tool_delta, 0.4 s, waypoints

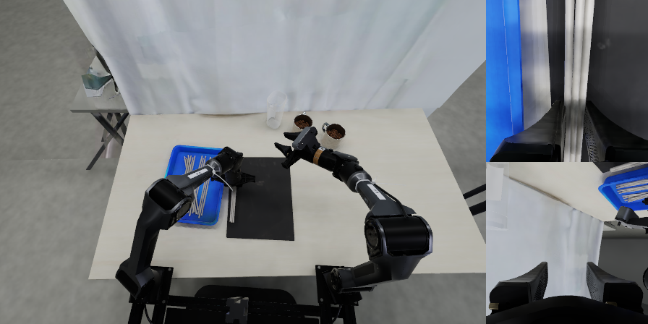R 118 692 456, -68 36 64, -66 8 -75, 44. L -54 900 383, 0 100 -1, 100 0 -4, 17. Camera 928, -2 88 48, 100 2 0

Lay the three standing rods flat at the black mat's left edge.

R500499500500500499501 L498498508500499500493
